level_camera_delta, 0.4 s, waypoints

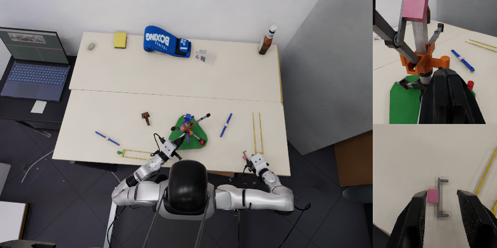R 323 1019 186, -28 66 70, 85 -17 49, 31. L -3 930 260, 70 10 71, 71 0 -70, 0. Camera 1079, 1 94 33, 100 -1 0

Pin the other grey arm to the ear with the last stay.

R505512484489503508501 L500500500
